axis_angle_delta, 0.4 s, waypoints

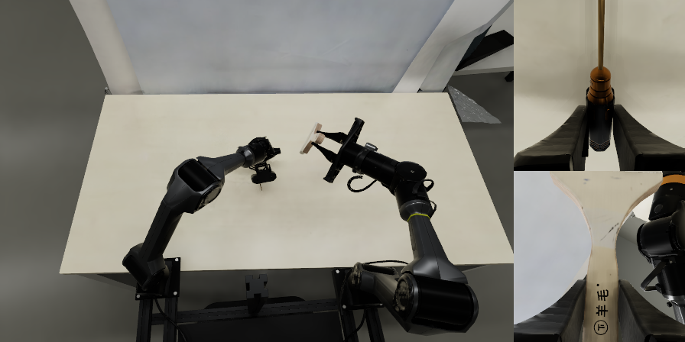R 304 -140 317, 61 74 -29, -74 40 -53, 23. L 414 26 16, 38 11 -92, -26 96 0, 19. Camera -119 13 953, 46 0 -89, 4 -100 2

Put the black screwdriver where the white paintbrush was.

right position: -0.4 0.3 0.2; rotation: 1.00 0.03 -0.02 4.2; gripper: 0.0
left position: 0.3 0.3 0.0; rotation: 0.21 -0.05 -0.98 4.9; gripper: 0.0
